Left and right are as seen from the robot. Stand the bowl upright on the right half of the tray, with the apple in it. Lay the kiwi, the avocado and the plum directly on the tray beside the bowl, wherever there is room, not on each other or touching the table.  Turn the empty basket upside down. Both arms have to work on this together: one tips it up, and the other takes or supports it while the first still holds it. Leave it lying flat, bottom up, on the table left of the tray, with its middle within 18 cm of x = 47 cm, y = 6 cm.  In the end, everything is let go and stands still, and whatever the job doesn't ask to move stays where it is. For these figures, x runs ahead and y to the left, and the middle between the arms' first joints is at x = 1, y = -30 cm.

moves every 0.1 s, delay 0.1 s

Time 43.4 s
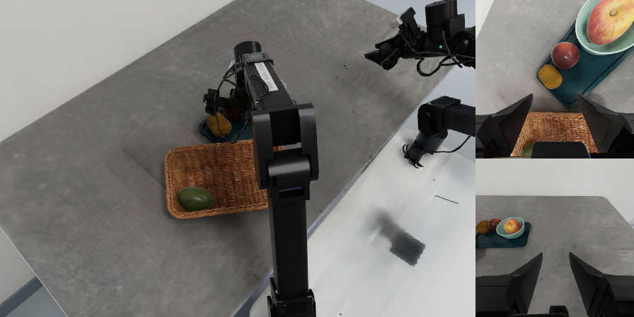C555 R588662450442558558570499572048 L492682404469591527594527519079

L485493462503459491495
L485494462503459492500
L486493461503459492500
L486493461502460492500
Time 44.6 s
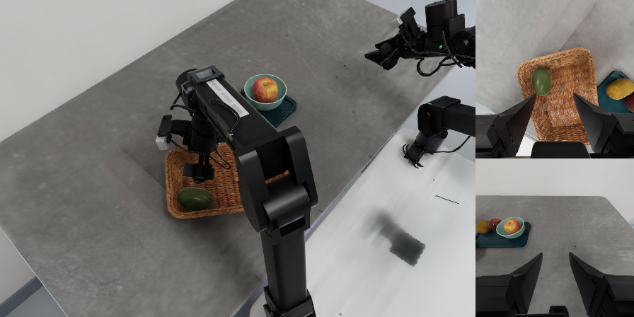C555 R588662450442558558570499572048 L477677364485599497498503600069

L497497482500486497500
L500497491499494499500
L501497497
L501497497
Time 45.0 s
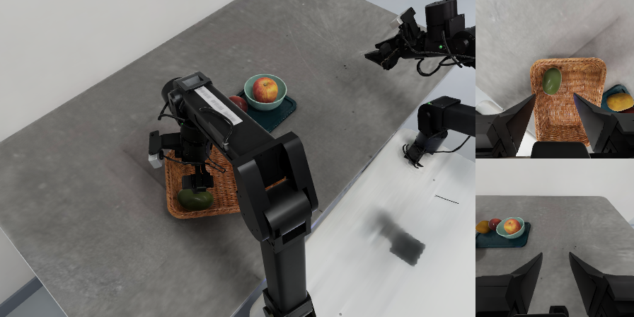C555 R588662450442558558570499572048 L476676360488599496486502599069

L501498497
L501498497
L501498497
L501498496
L501499497
L501499497
L500498497
L501498497
L501499497
L501499497
L500499497
L500499497
L501498497
L500498497
L500498497
L501499497
L501499496
L500499496
L500498497
L500498497
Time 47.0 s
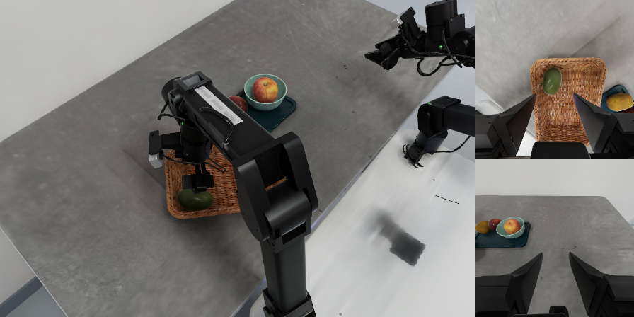C555 R588662450442558558570499572048 L476676360488599496486503599069

L500498497
L502510497497509505500
L503522497495517509500
L499530499495518509500
L493531501497514508500
L490528500499508506500
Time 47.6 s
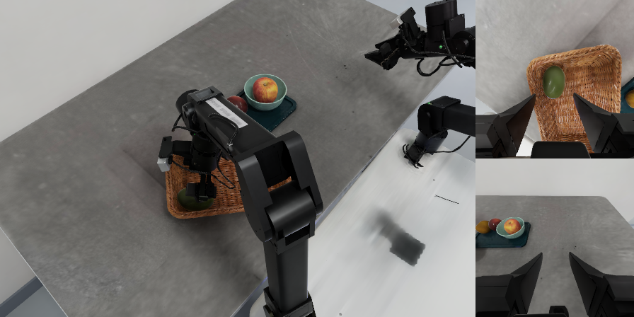C555 R588662450442558558570499572048 L478687358480598493504508600069

L490526500499504504500
L490519500500501503500
L491516499
L493511499
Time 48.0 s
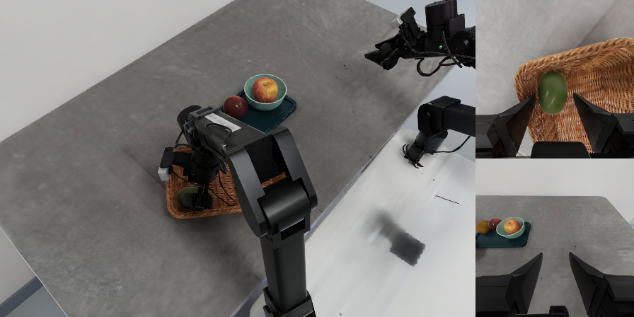C555 R588662450442558558570499572048 L475696359478597494506507600069

L495509498
L497505497498501501460
L498502496498501501460
L498499497499500501460
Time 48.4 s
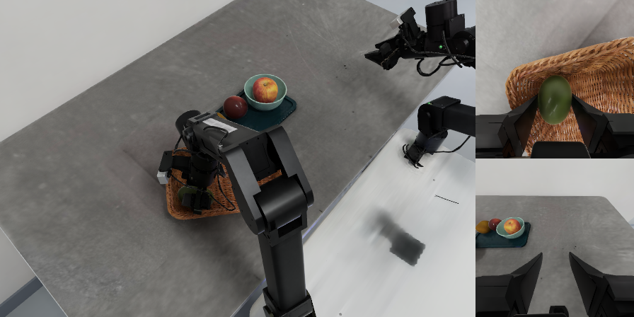C555 R588662450442558558570499572048 L474699359478597494506507600055

L498499497499500501460
L499499497499500501460
L499490498
L499480498
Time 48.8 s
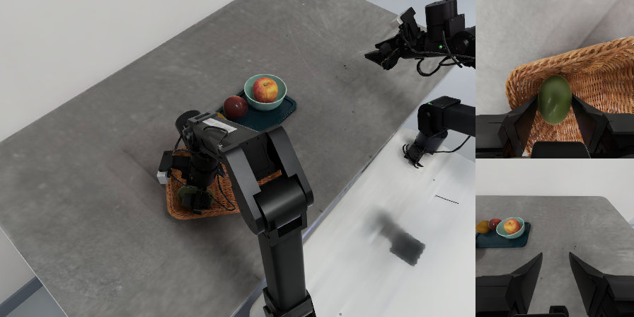C555 R588662450442558558570499572048 L474697359478597494506508599055

L500466500
L501457502
L503457503
L505461502
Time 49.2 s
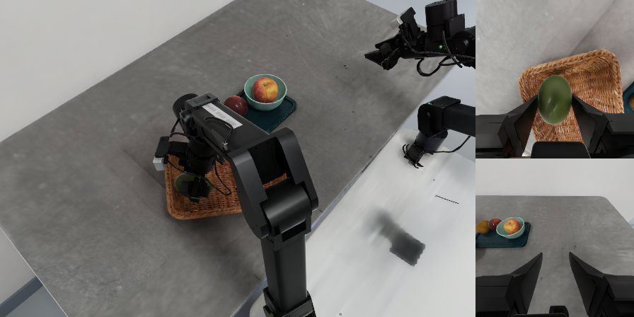C555 R588662450442558558570499572048 L474684361477597495507507600055

L504478499
L502492497
L500498496
L500498498
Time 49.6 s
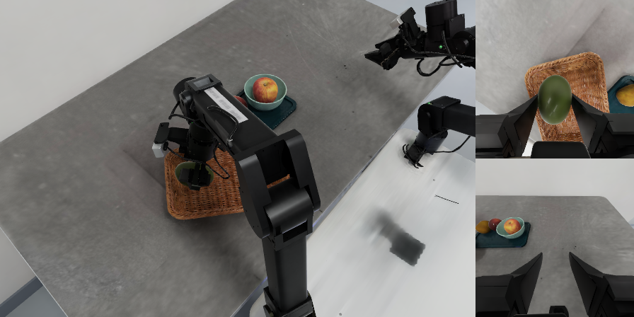C555 R588662450442558558570499572048 L475679362478597494507508599055

L499498498
L499498498
L499498498
L499498498
L499498498
L499498499
L499498499
hold
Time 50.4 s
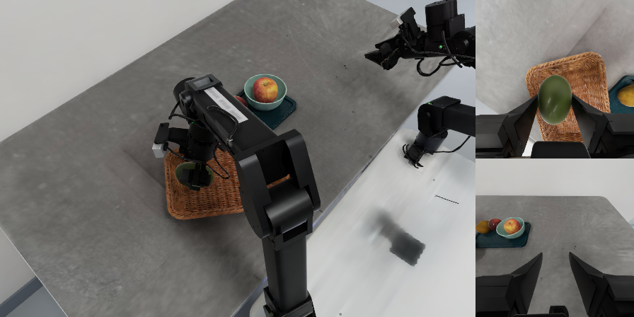C555 R588662450442558558570499572048 L475679361478597494507508599055

hold
L506496510500509501490
L512494521500518501490
L519493532500527501490
L521495536499532500490
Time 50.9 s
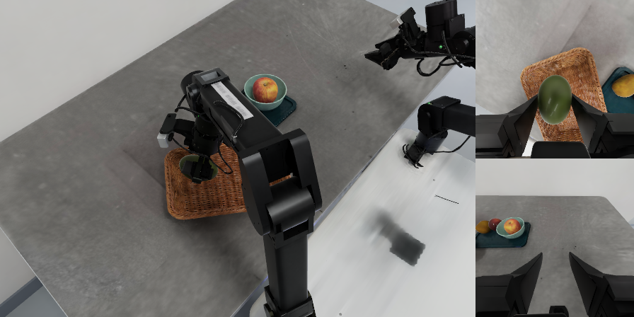C555 R588662450442558558570499572048 L479677368476597498524508597055

L524496539499535500490
L525498539499535499490
L525500540500536499490
L525502540500536499490
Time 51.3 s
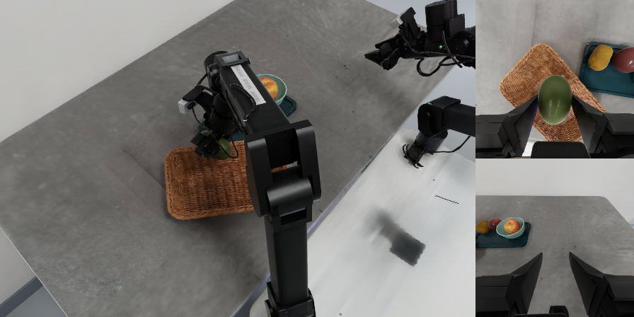C555 R588662450442558558570499572048 L489675384477597509567509574055

L525503541500536499490
L526504541500536499490
L526507541500536499490
L527509541500537499490
